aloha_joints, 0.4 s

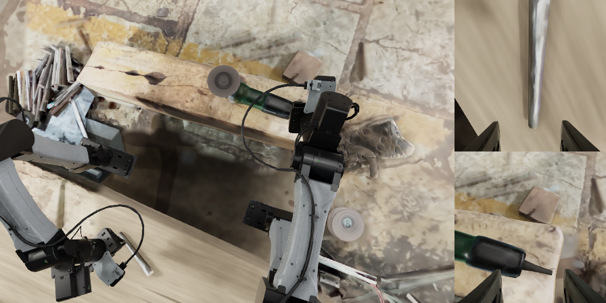R joints 4 65 56 -38 -7 -8, 322 -263 209, 67 18 -72, 26 -96 0, 45. L joints -142 86 59 -51 -3 -27, -228 119 93, -12 -17 -98, -91 42 4, 44. Camera 93 -202 872, 7 14 -99, 34 -93 -10
[-2.474, 1.508, 1.036, -0.896, -0.057, -0.468, 0.45, 0.076, 1.139, 0.976, -0.657, -0.128, -0.138, 0.45]

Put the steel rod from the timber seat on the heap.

[-2.534, 1.579, 1.097, -0.820, -0.138, -0.457, 0.45, 0.076, 1.139, 0.976, -0.657, -0.128, -0.138, 0.44]
